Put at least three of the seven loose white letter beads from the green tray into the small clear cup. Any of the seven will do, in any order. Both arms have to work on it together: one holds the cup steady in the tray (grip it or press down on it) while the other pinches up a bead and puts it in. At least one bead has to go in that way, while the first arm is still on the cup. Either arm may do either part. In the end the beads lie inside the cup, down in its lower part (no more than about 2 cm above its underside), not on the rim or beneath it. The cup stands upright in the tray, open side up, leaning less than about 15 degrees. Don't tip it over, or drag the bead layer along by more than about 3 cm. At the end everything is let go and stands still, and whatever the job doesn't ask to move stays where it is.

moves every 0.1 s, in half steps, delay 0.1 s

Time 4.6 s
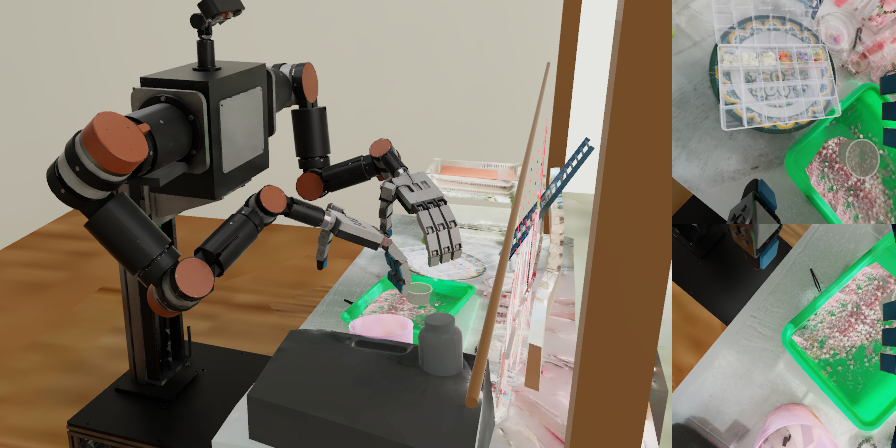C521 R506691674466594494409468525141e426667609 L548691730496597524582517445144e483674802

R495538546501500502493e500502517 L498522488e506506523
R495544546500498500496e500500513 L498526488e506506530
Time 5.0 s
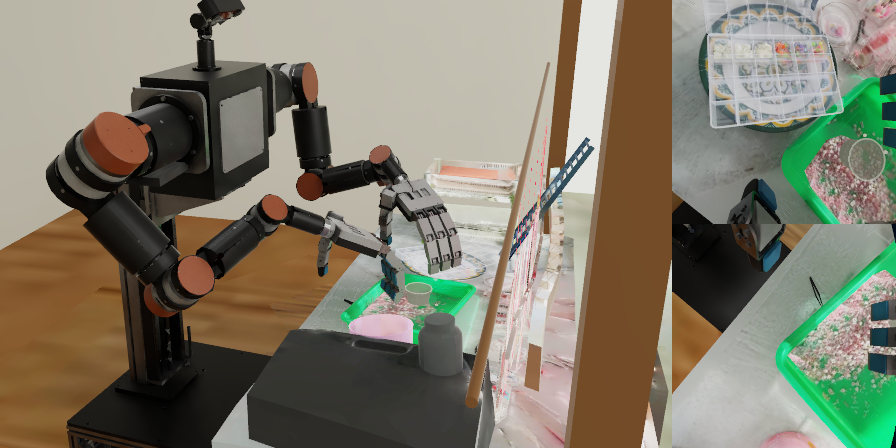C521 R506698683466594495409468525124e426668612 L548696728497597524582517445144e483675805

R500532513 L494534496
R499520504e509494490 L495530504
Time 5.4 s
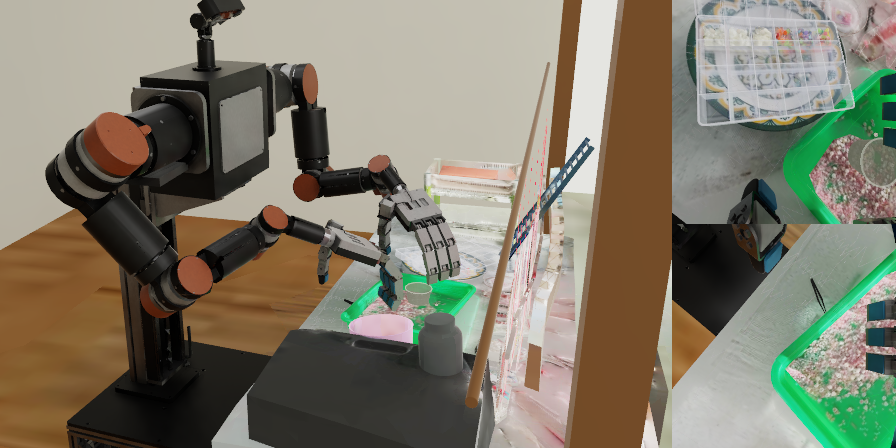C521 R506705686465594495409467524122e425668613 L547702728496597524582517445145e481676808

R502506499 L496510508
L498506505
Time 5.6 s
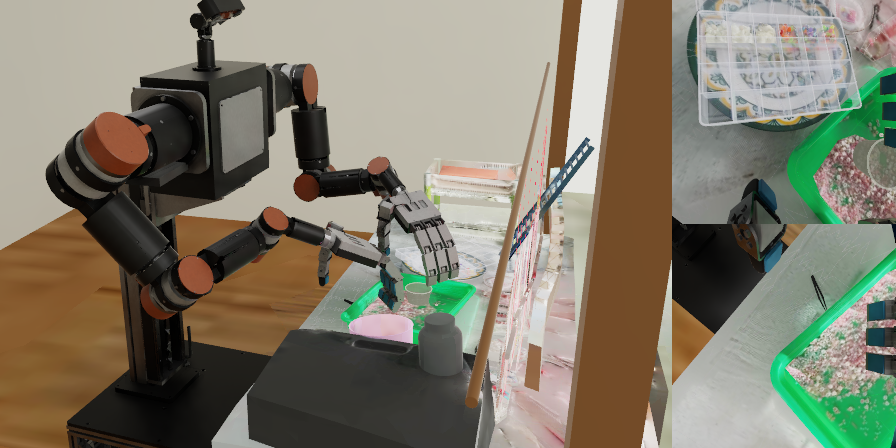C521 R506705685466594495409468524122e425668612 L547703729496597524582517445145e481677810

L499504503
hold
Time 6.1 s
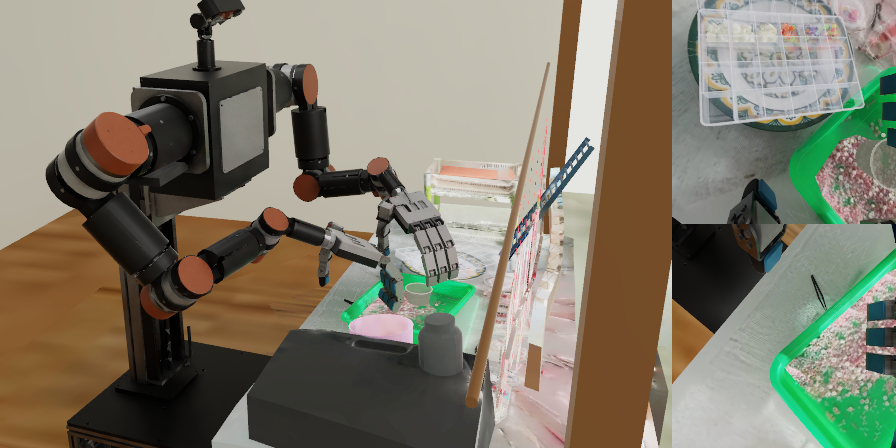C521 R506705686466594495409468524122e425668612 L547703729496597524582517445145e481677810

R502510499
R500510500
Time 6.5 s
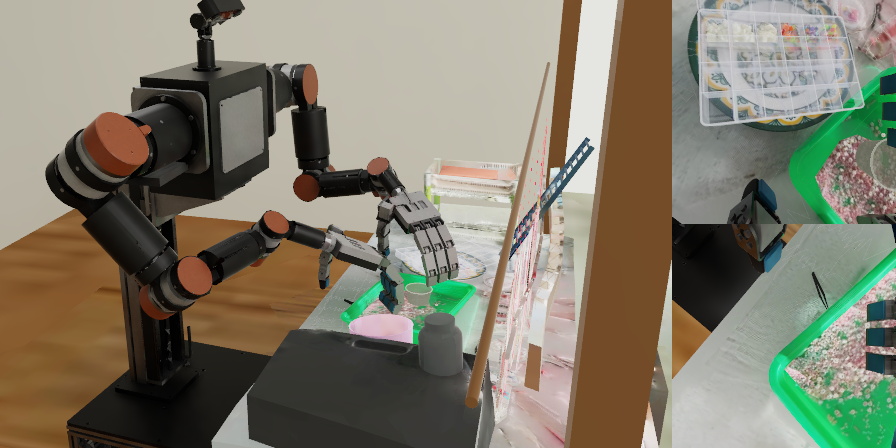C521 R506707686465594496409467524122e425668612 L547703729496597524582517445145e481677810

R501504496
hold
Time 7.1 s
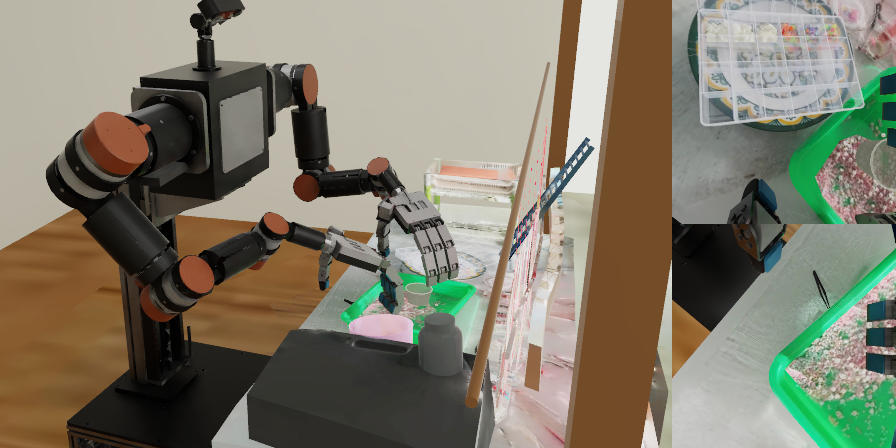C521 R507708685466594495409468524120e426667611 L547703729496597524582517445145e481677810

R515496507498500501495
R513494506
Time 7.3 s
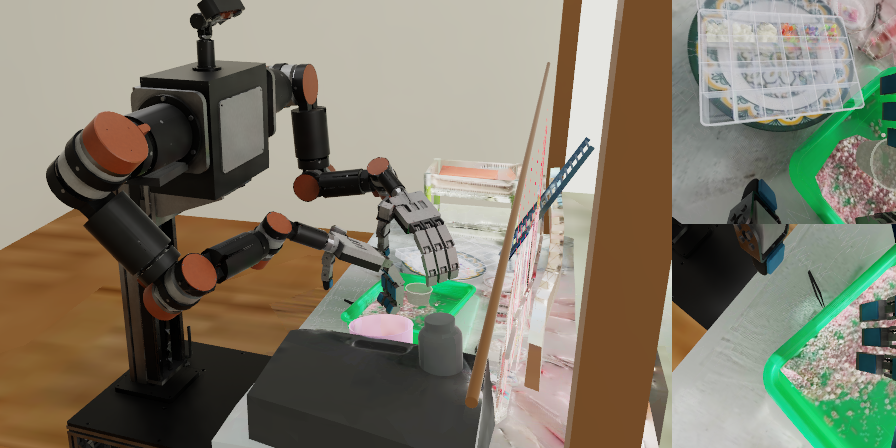C521 R508708686465594495409468524112e428666612 L547703729496597524582517445145e481677810

R517490507500500500490e527480497
R522486509500500500492e530476496
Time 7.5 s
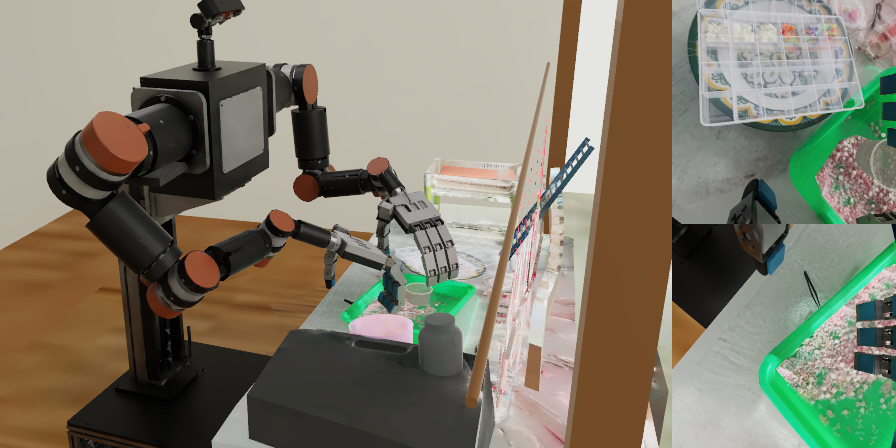C521 R510707687465594495409467525103e430665613 L547703729496597524582517445145e481677810

R520470503497500497500
R515456505498500494500
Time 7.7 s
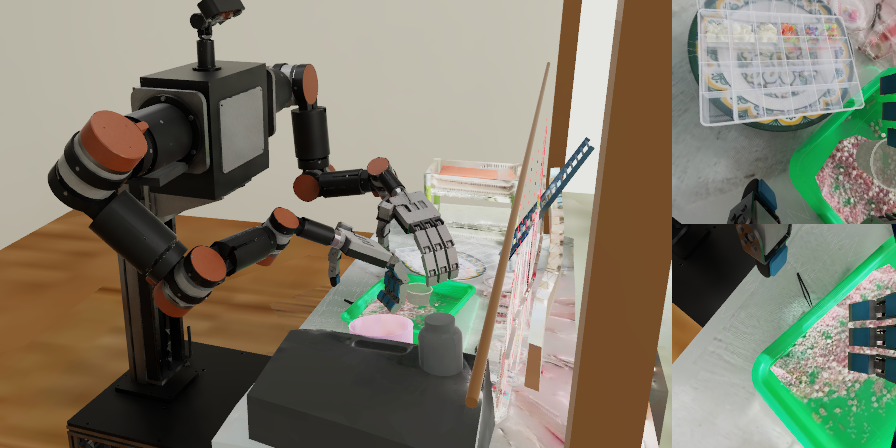C521 R512704688466594494409468525097e433662612 L547703729496597524582517445145e481677810

R532462512492498484500
R548470517486496473500e527476516
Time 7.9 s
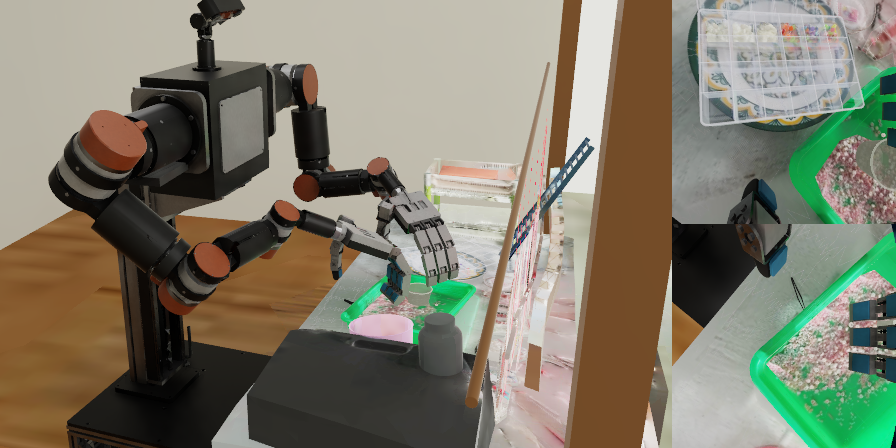C521 R514701688469595492407472525097e435660613 L547703729496597524582517445145e481677810

R553488517483494470500e522480520
R556504514480494469500
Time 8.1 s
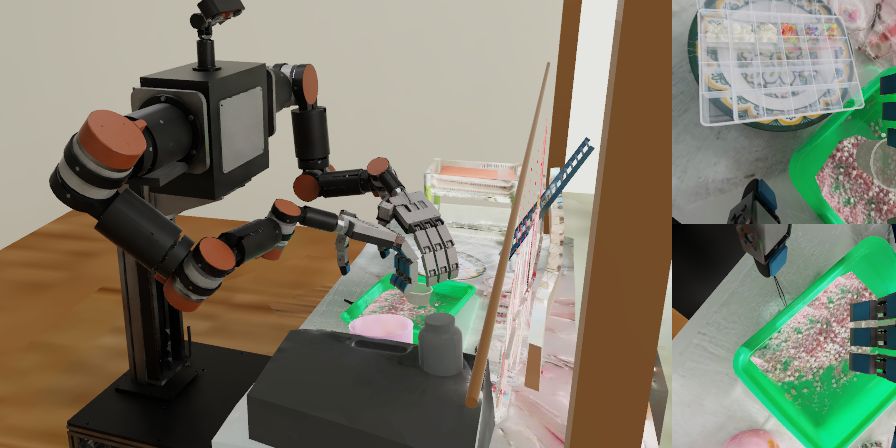C521 R522698690483597485404487525098e437658616 L547704729496597524582517445145e481677810

R540512511486496479500
R524514506492498488500
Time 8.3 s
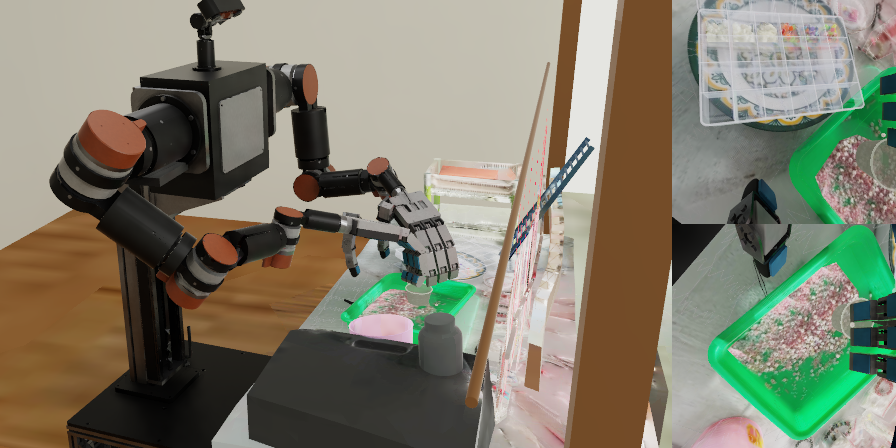C521 R526699692491597479403496524098e438658619 L547704729496597524582517445145e481677810

R511508502496500495500
Re509490495
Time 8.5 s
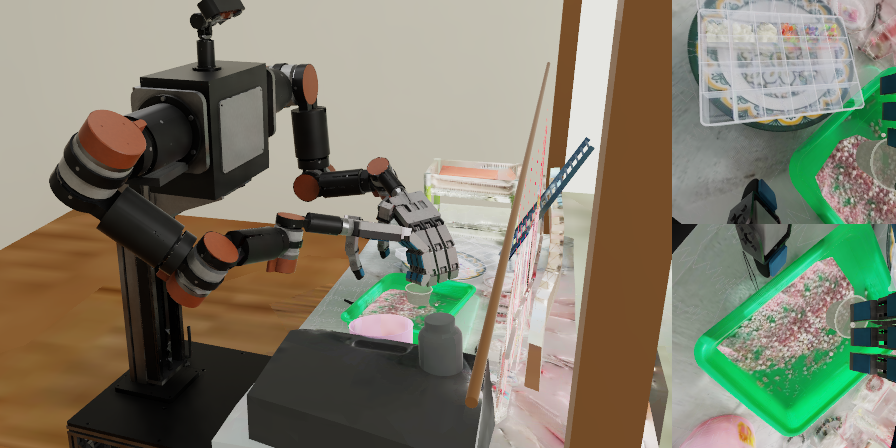C521 R528700692493597478403499523098e438658620 L547703729496597524582517445145e481677810

Re508492493
hold
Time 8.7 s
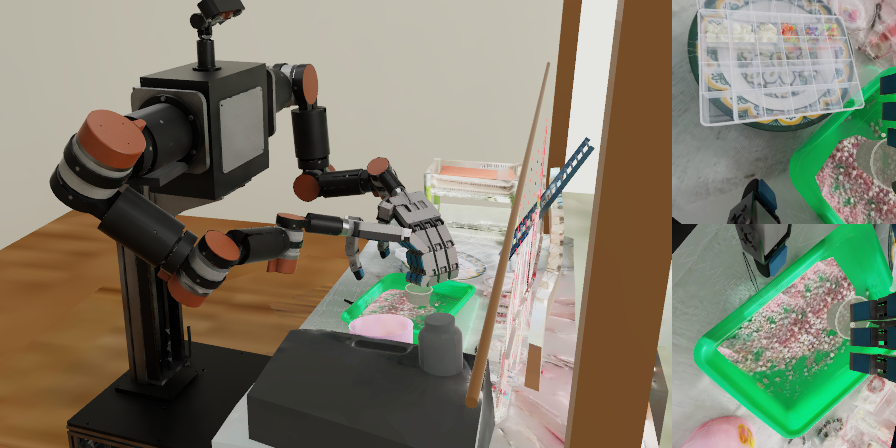C521 R528700692493597478403499524098e439657619 L547704729496597524582517445145e481677810

hold
hold
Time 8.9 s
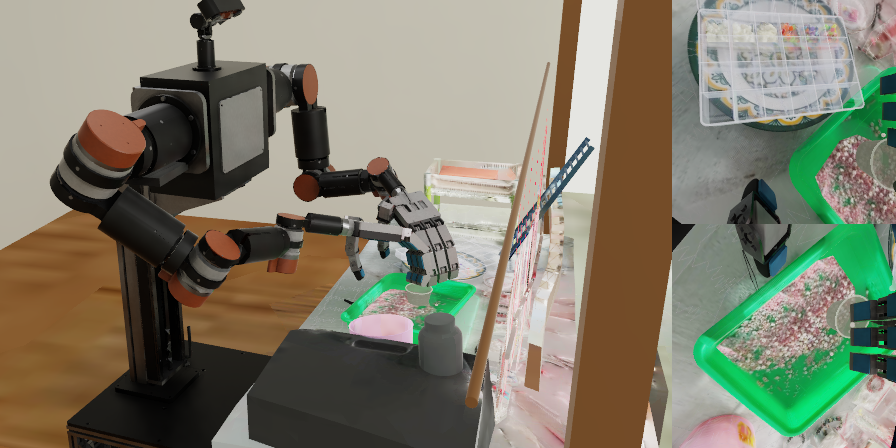C521 R528700692493597478403499524098e439657619 L547704729496597524582517445145e481677810

hold
hold
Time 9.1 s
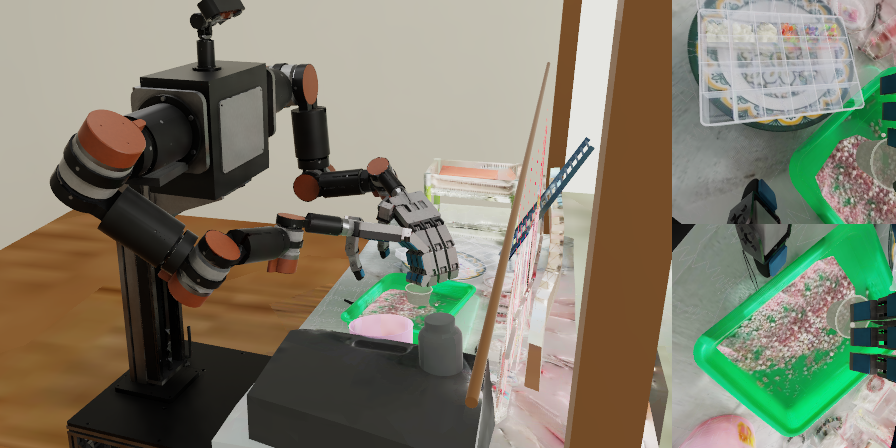C521 R528700692493597478403499524098e439657619 L547704729496597524582517445145e481677810

R499510498500500500509
R500522494500500500509
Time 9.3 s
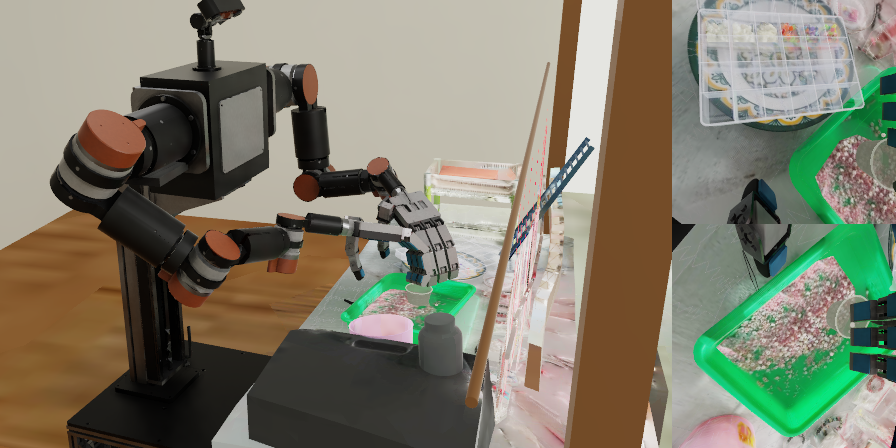C521 R528701692493597478403499524102e438657619 L547704729496597524582517445145e481677810

R495528493500500500510
R494528494500500500506
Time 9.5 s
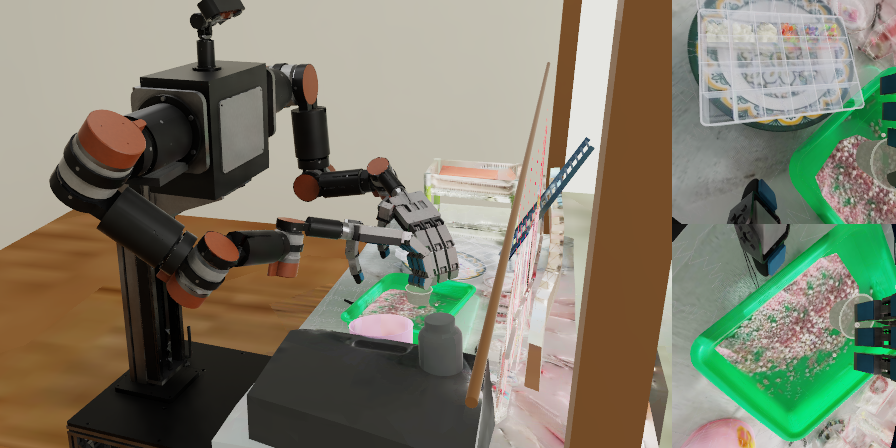C521 R528703692493597478403499524107e438658619 L547704729496597524582517445145e481677810

R484518491500500500515e500502481
R476510487498500501513e499502473
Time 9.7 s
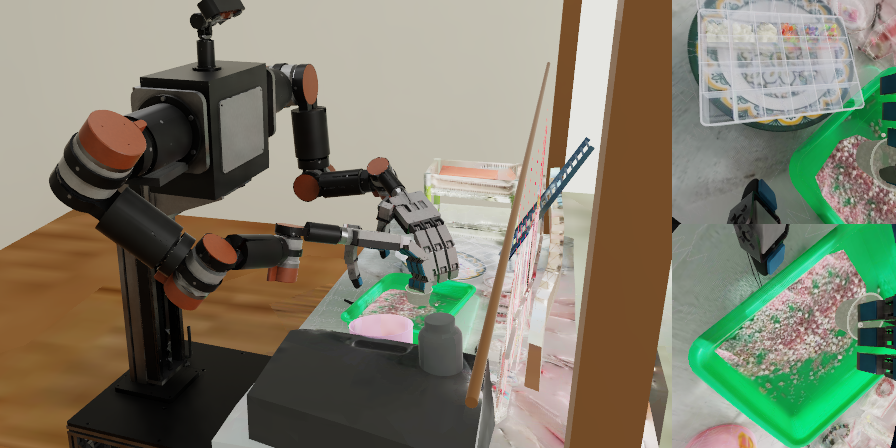C521 R526706691493597478403499524113e437658618 L547704729496597524582517445145e481677810

R478508485497500499517
R476508487500500500512
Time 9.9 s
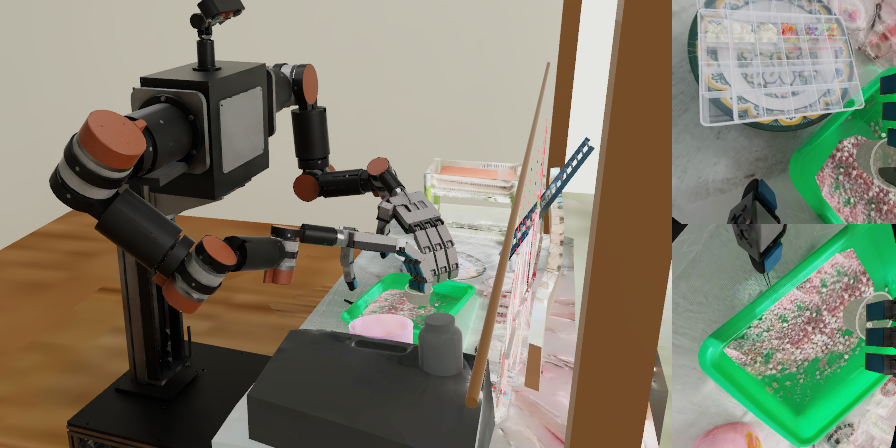C521 R523707689494597477403499524127e436659615 L547704729496597524582517445145e481677810

R487506492500500500506
R497502499
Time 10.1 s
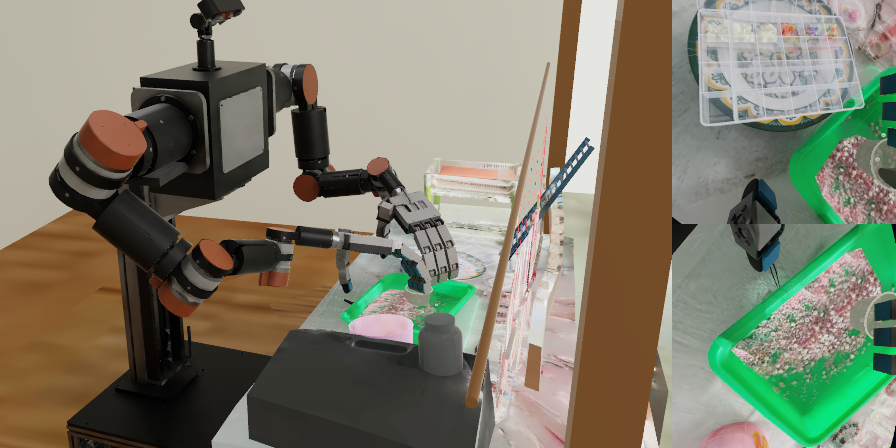C521 R522707688494597477403499523132e436660614 L547704729496597524582517445145e481677810

hold
hold
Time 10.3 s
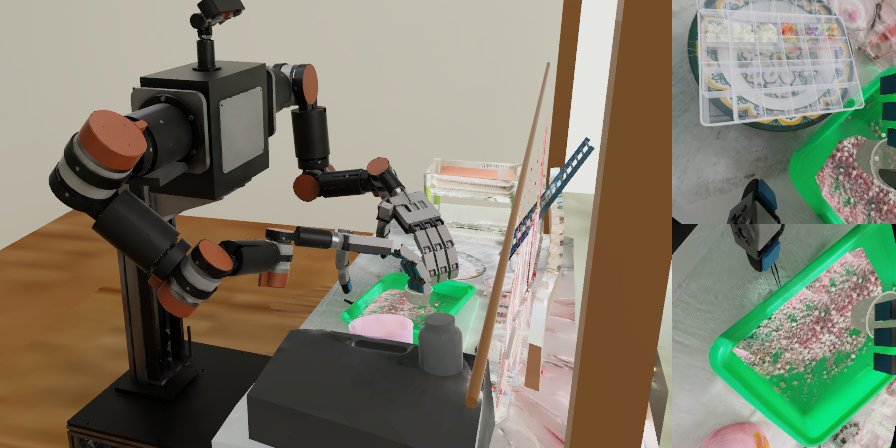C521 R522707688494597478403499524132e435660614 L547704729496597524582517445145e481677810

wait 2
R495484498501500502500
R490468495503502503500
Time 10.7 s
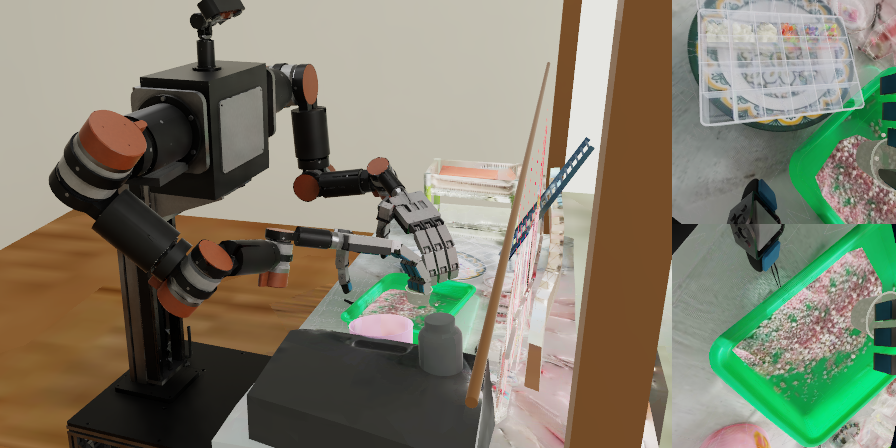C521 R521707688494597477403499524132e435660614 L547704729496597524582517445145e481677810

R466462482510510509500
R442462470512518515500
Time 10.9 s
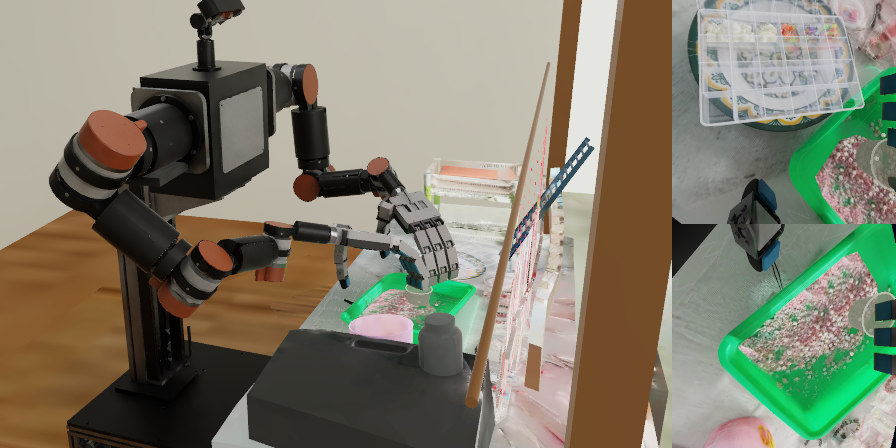C521 R519703687491597479403497526133e435660612 L547704729496597524582517445145e481677810

R435478468516524520494
R433492467519526523494
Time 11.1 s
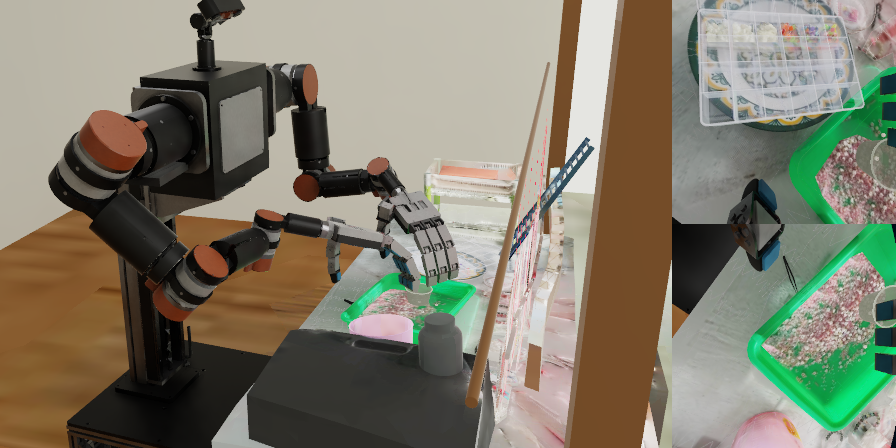C521 R511699682481597487407487535129e432662609 L547704729496597524582517445145e481677810

R444508469518524521496e476514481
R456520471518522521500e479512482
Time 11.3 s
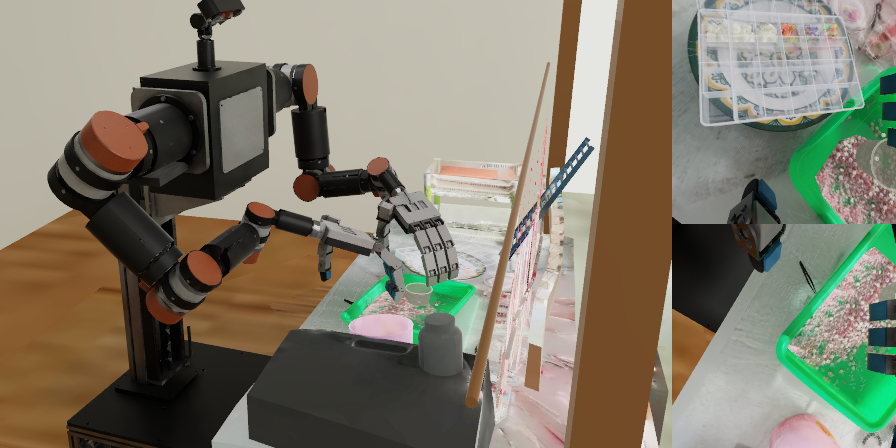C521 R506699680474596494411479541125e430664608 L547704729496597524582517445145e481677810

R472524480509514514500
R483526489505508507500
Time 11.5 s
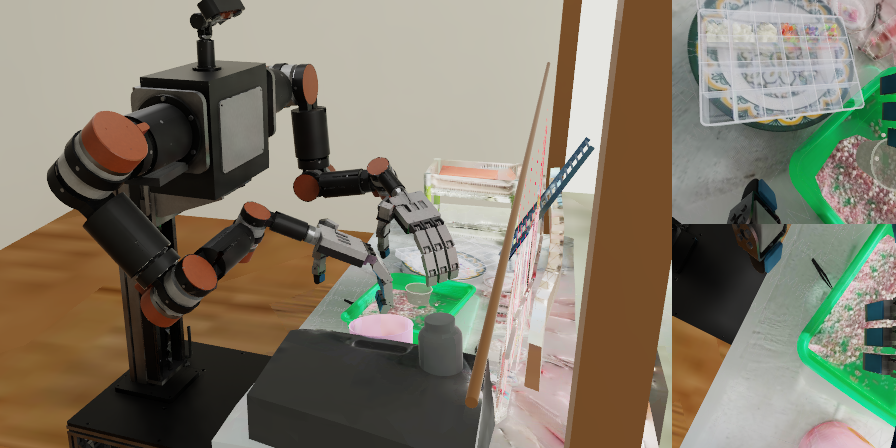C521 R502701677467594502416470546120e428665606 L547704729496597524582517445145e481677810

R494518496
R499512498
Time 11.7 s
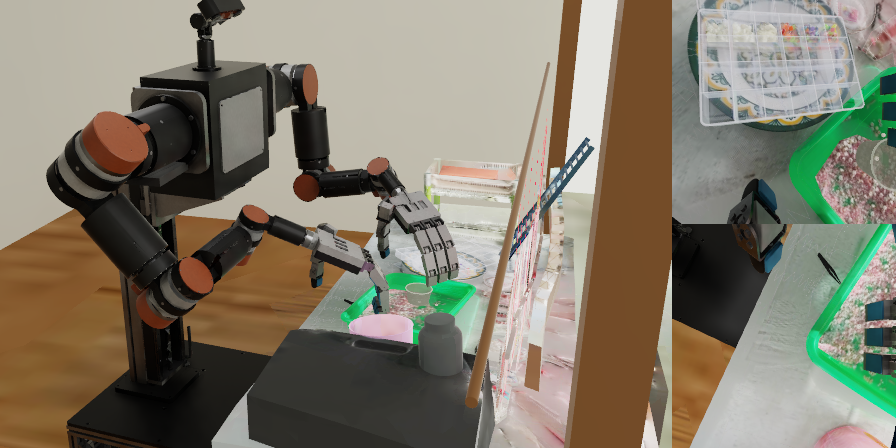C521 R501704676465594504418468547120e426666606 L547704729496597524582517445145e481677810

R500508500
R499506498
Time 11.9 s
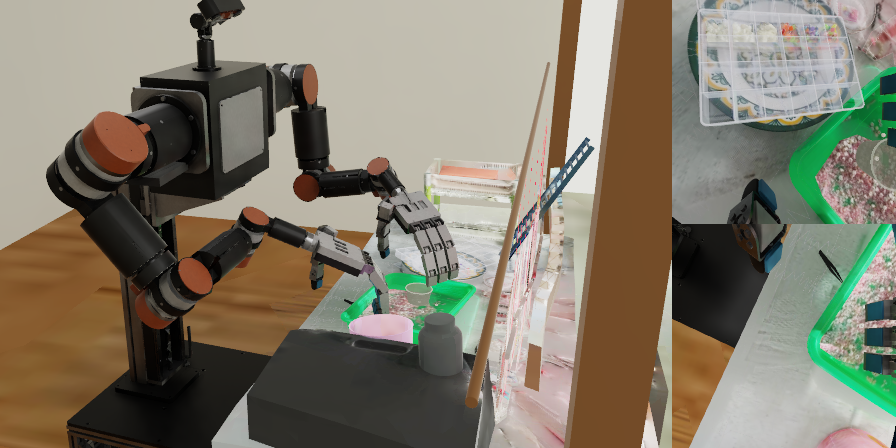C521 R501705676465594504418468547120e426667606 L547704729496597524582517445145e481677810

hold
hold
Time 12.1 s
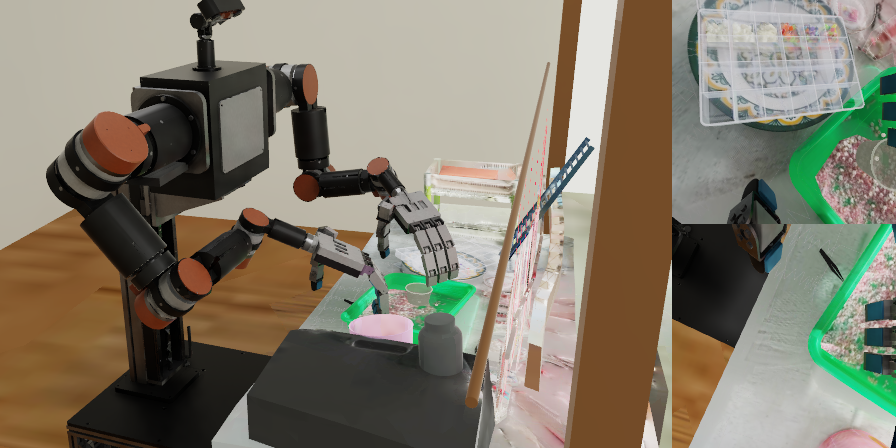C521 R500705676465594504418468547120e425667606 L547704729496597524582517445145e481677810

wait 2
R501502502
R501506502
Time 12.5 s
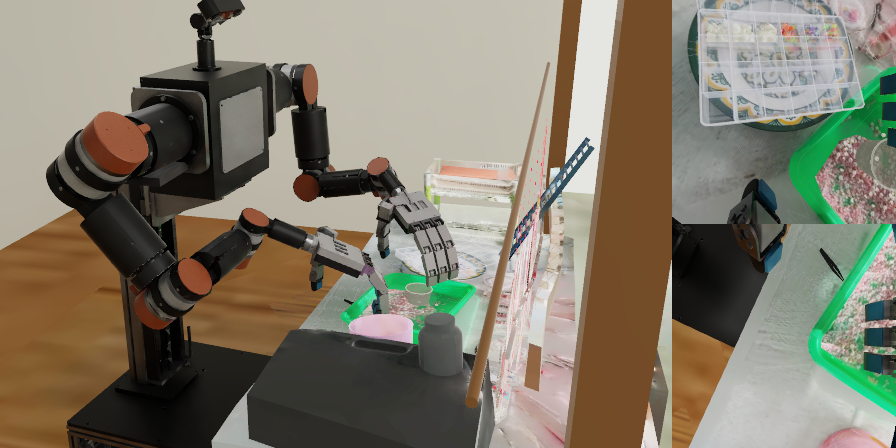C521 R501706676465594504418468547120e425667606 L547704729496597524582517445145e481677810

R500508500
R500510500
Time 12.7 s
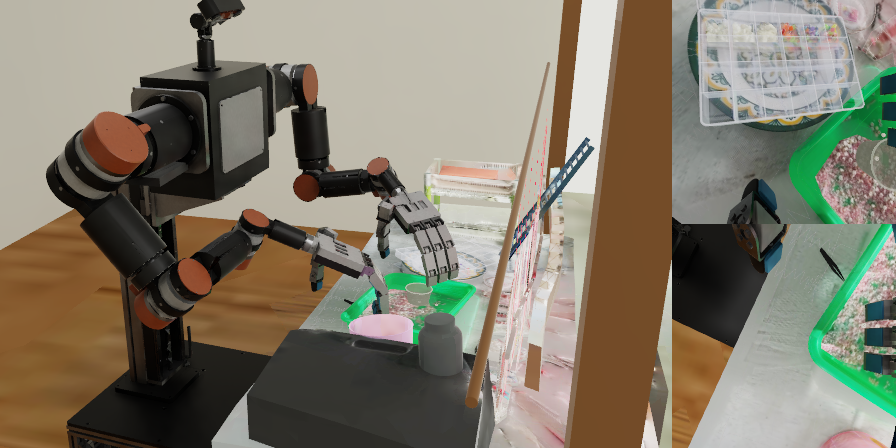C521 R501706676465594504418468547120e425667606 L547704729496597524582517445145e481677810

R500508500
R500508500
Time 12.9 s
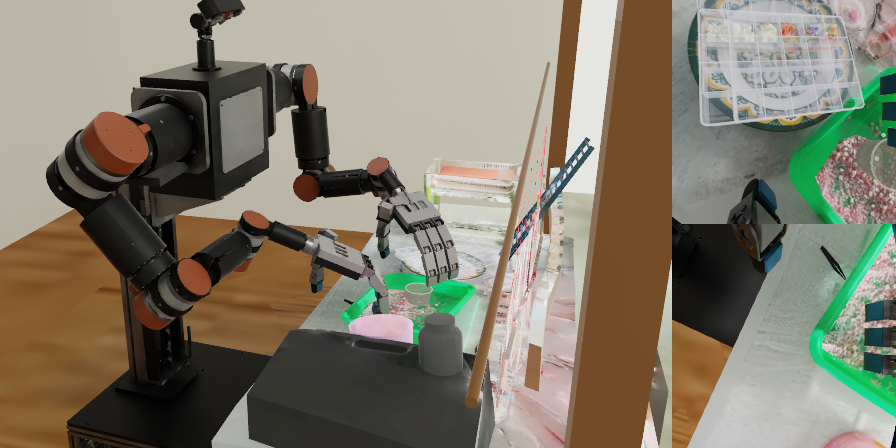C521 R501707676465594504418468547120e425667606 L547704729496597524582517445145e481677810

R500504500
hold
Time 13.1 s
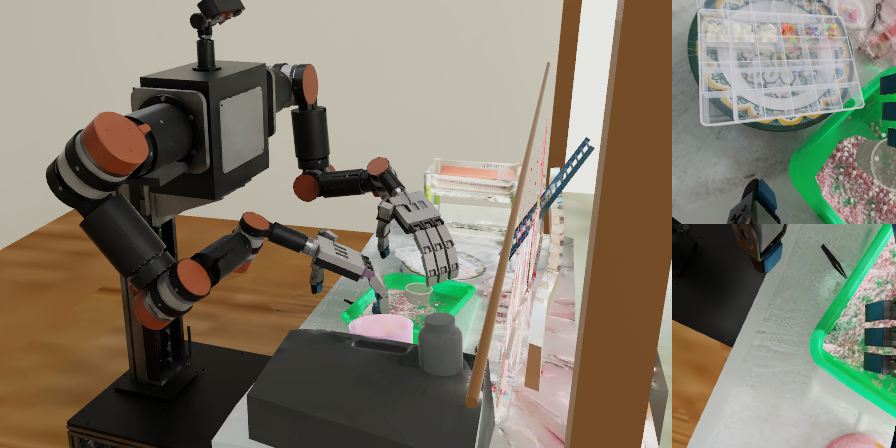C521 R501708676465594504418468547120e425667606 L547704729496597524582517445145e481677810

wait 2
R509500501500500500494
R518500502500500500494
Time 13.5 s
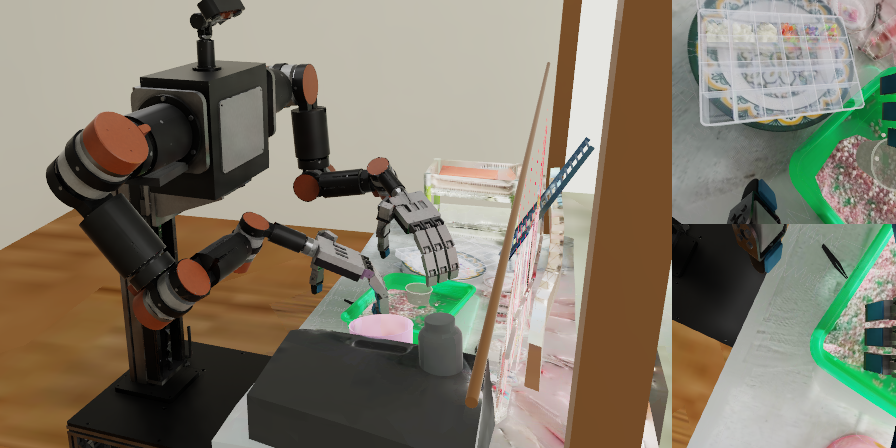C521 R501708676465594504418468547118e425667606 L547704729496597524582517445145e481677810

R518500502500500500495
R513500502
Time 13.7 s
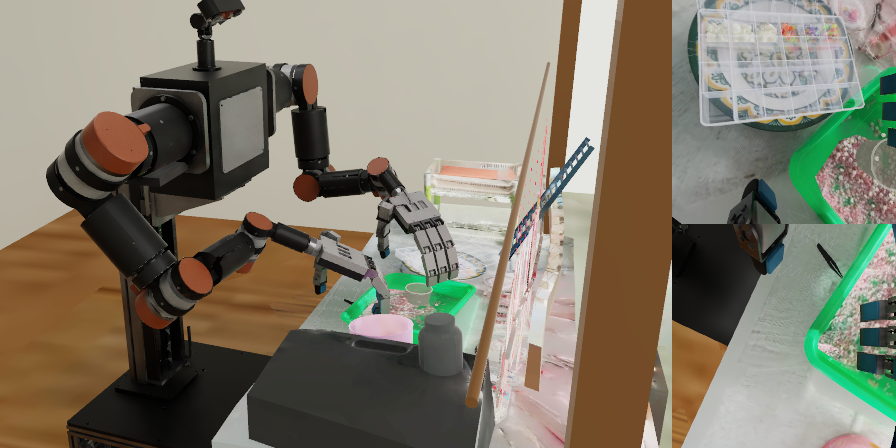C521 R503708676465594504418468547112e426666607 L547704729496597524582517445145e481677810

R518494502500500500490
R522486503500500500492
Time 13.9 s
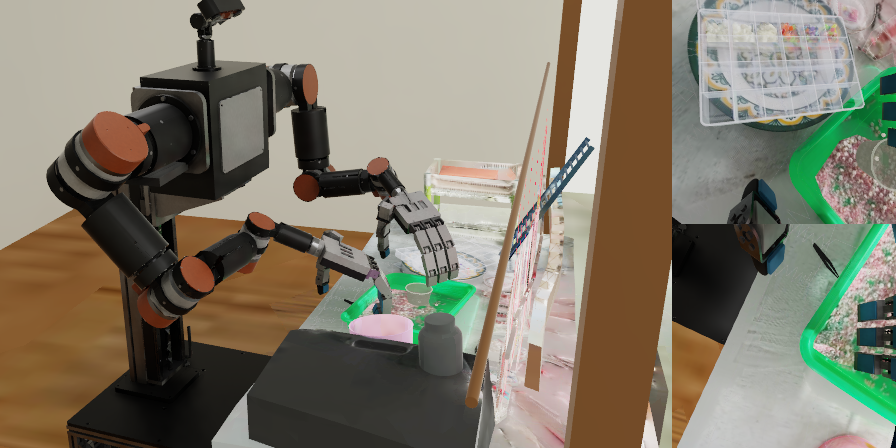C521 R505708677465594504418468547099e428665607 L547704729496597524582517445145e481677810

R522468509
R520456514499498498500
